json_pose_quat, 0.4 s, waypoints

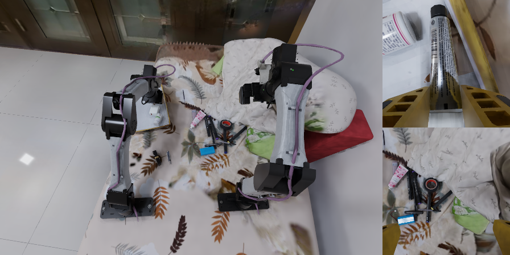R 283 -275 317, 48 -1 -88, -1 -100 0, 94. L 522 133 44, 38 -9 -92, -16 -99 3, 30. Camera -179 -8 868, 54 -3 -84, -5 -100 0
{"right": {"position": [0.283, -0.275, 0.317], "rotation": [0.001, 0.969, -0.005, 0.245], "gripper": 0.094}, "left": {"position": [0.522, 0.133, 0.044], "rotation": [0.029, 0.977, -0.076, 0.198], "gripper": 0.030}}

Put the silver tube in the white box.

{"left": {"position": [0.536, 0.138, 0.025], "rotation": [0.015, 0.975, -0.053, 0.216], "gripper": 0.027}}
